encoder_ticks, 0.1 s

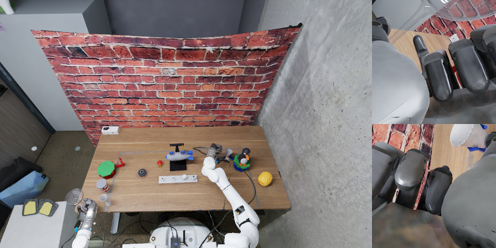R joints -28 -32 -36 -95 -115 20 59, 668 -317 153, 25 -93 -27, -97 -25 -3, 60, tips -74 -129 230, -69 -203 231, -30 -140 134, -6 -137 140, 10 -146 127. L joints 106 50 -12 -88 139 32 3, 350 644 73, 48 88 0, 87 -48 8, 35, tips -60 148 219, -60 193 219, -28 154 120, -7 157 116, 12 162 110. Camera -71 -41 1339, 65 0 -76, -2 -100 -1
1733,1680,1638,962,737,2276,2720,60,-74,-129,230,-69,-203,231,-30,-140,134,-6,-137,140,10,-146,127,3259,2617,1910,1049,3632,2414,2081,35,-60,148,219,-60,193,219,-28,154,120,-7,157,116,12,162,110

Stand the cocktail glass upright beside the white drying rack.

1733,1680,1638,962,737,2276,2720,62,-74,-129,230,-69,-202,231,-30,-139,134,-6,-137,139,10,-146,127,3241,2622,1912,1070,3621,2415,2098,38,-60,148,219,-60,193,219,-28,153,120,-7,157,116,12,162,110
